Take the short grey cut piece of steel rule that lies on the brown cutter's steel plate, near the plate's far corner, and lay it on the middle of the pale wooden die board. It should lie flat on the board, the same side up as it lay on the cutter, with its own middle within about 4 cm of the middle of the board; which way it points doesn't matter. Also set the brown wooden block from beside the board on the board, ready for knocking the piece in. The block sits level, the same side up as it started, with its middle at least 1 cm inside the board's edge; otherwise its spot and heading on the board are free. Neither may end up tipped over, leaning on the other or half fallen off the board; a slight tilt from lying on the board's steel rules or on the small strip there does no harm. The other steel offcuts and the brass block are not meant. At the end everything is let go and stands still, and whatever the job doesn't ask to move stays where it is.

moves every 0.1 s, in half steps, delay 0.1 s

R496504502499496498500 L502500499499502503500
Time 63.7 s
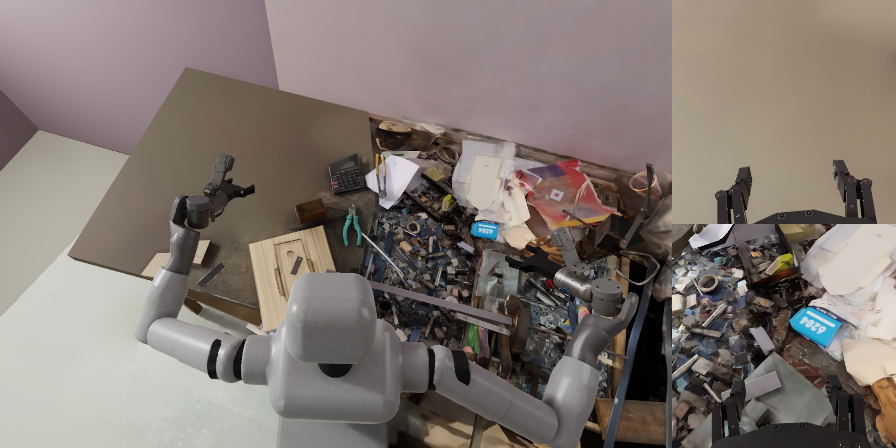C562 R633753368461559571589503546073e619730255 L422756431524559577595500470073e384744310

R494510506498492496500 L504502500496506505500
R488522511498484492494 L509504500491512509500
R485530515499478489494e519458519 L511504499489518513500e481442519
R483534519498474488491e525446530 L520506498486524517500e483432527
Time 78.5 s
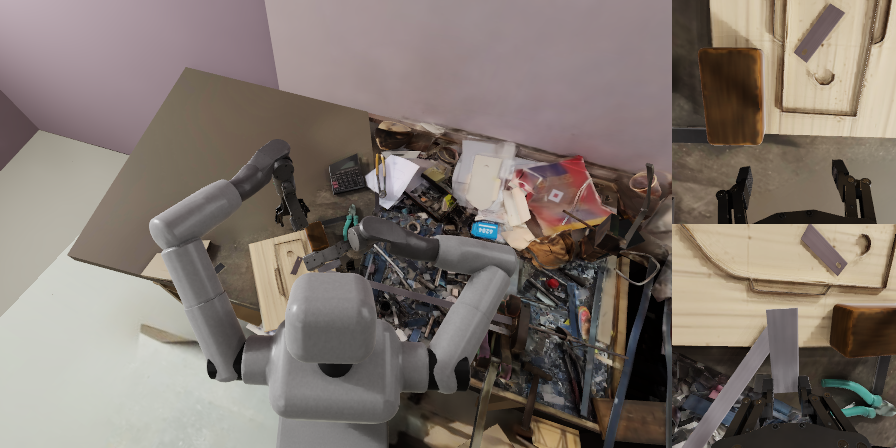C562 R500763363476596512461479590022e593709341 L464761398506599488409501459071e417673341

R459510495494498489490 L455498518500492500500
R461514496494498489490 L456498519500494500500
R449524494492498486490e419464526 L443496524498492501500
R442528490493498483490e408462523 L436498528498488501500
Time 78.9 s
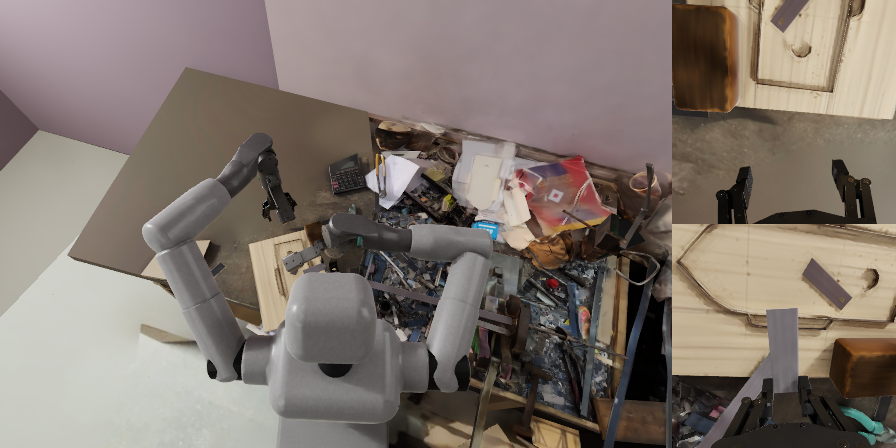C562 R489767361485599506458488590022e579704348 L453760403507599488411501454071e413674341

R463518499498500488490 L458500518500492500500
R470516498498500492490 L466500514500494500500
R473518496495500491490 L466498514
R474518494495498491490e451472502 L466498514500494500500
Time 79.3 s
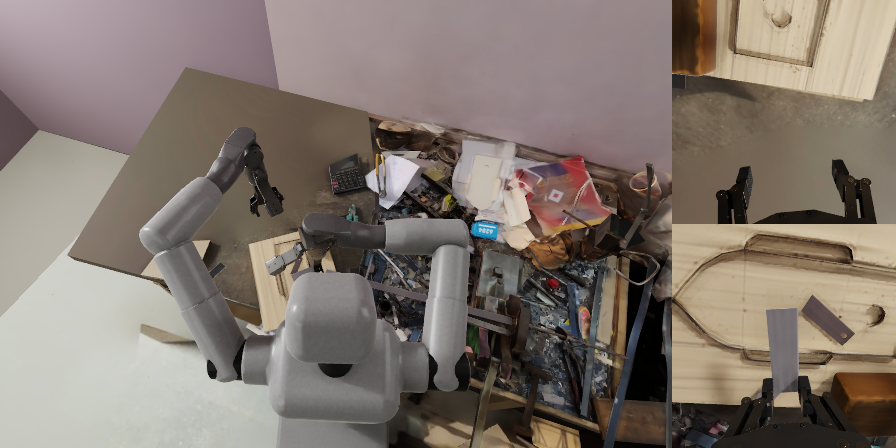C562 R481771360493600503457494590022e565699351 L445760407507599489413501450071e412676341

R479516495499500494490e459466500 L473496513
R487510505503500494490 L478498510
R489508501 L481498508501498502500
R493504499498500496490 L490498503
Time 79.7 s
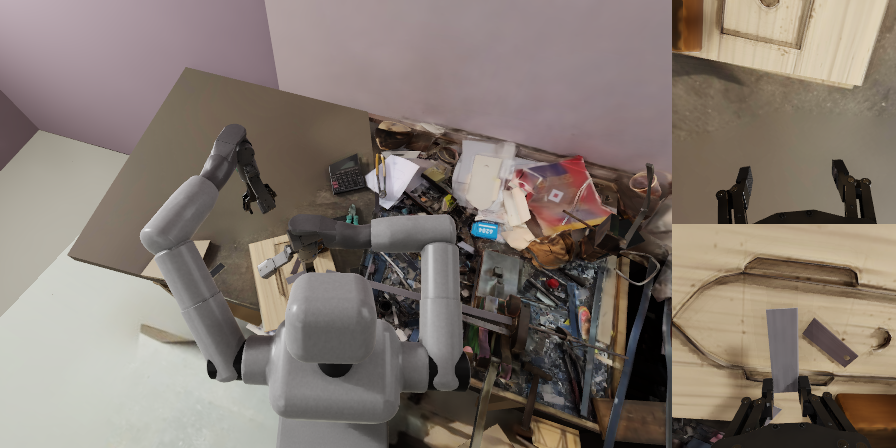C562 R477774359497600502457497590022e557695351 L439759409508599489415501448071e412676341

R493506499e482474496 L492500502
R492508498e478470494 L490498503500498500500
R494506506503498496490 L489498504
R494506501 L487498505498498501500
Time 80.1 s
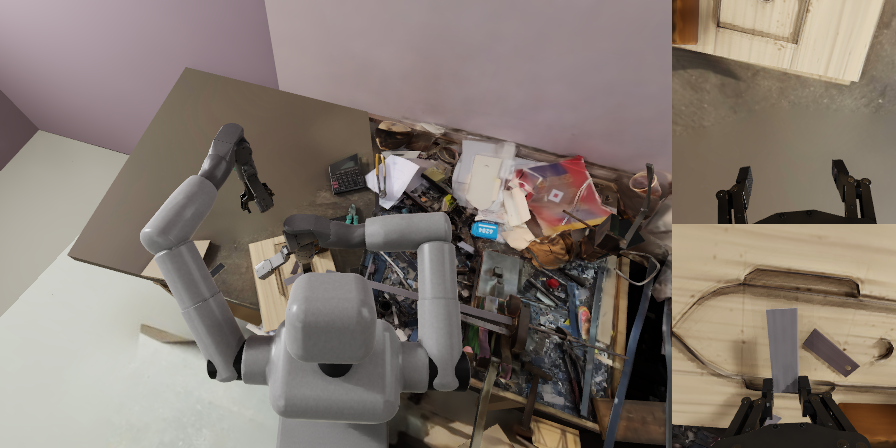C562 R476776359498600500457499590022e554692351 L438759410508599489415501447071e412676341

R493506499501500497490 L489498506
R497504499e485482494 L493500504
Re491482496
R501498506
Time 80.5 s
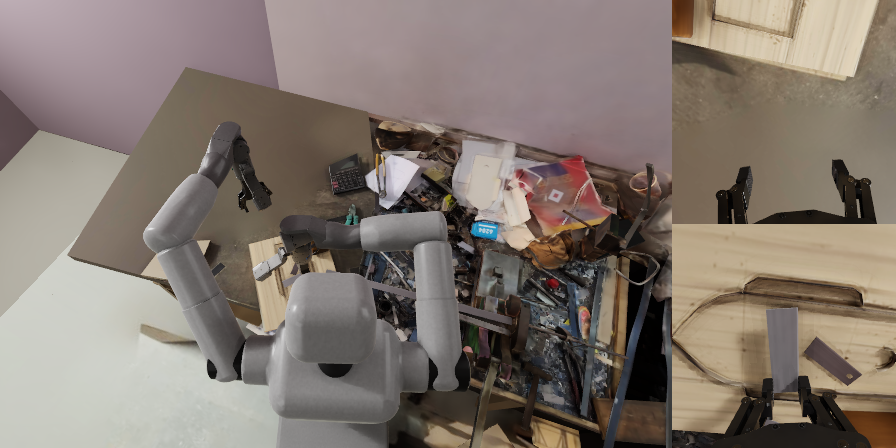C562 R475777358500600500457500590022e551691350 L436759411507599489416500446071e414675341

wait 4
R500504500
R500506500
R501510497
R500514496e491490496
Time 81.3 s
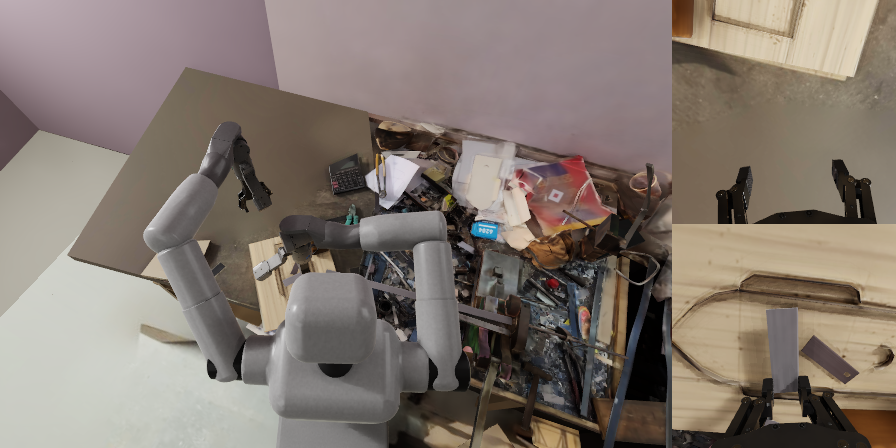C562 R475777359500600501456499590022e551690350 L436759411507599489416500446071e414675341

R500514496e489486497
R503510501
R501510497
R500510496
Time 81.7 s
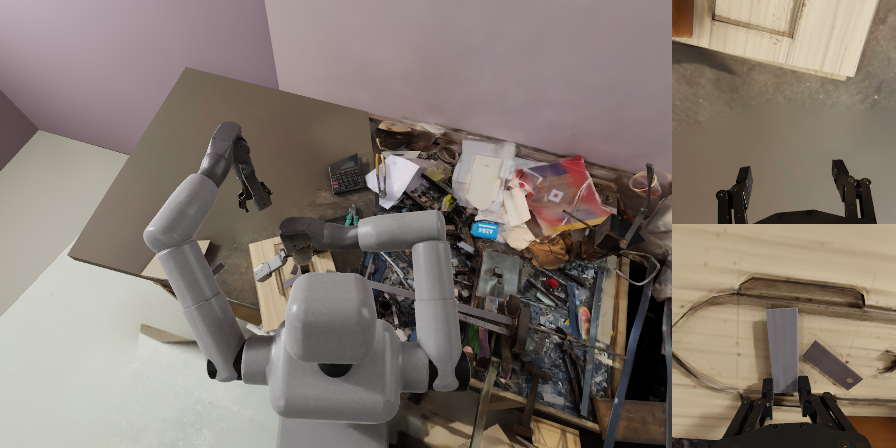C562 R475779359500600501456499590022e550689350 L436759411507599489416500446071e414675341

R500510496
R501510497
R501510497e493494499
R501508497e492494498
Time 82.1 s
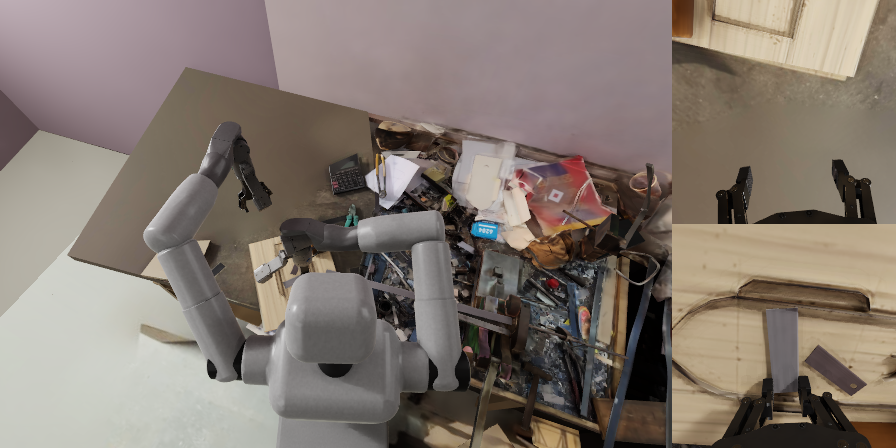C562 R475781358500600501457499590022e550689350 L436759411507599489416500446071e414675341

R500500500
hold
hold
hold
